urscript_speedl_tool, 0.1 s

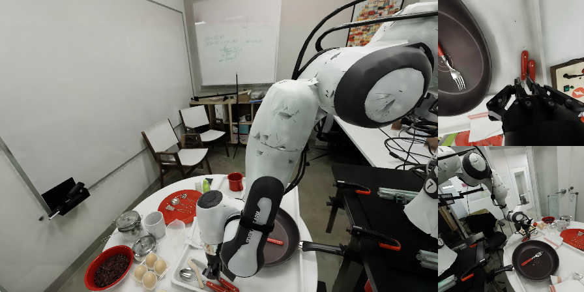R -53 669 370, 1 100 1, -59 1 -81, 24. Camera 712, -4 44 90, 100 8 0

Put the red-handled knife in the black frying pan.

speedl(in_tool([-0.001, 0.000, 0.024, 0.00, 0.00, 0.00]), a=5)
rq_move(186)
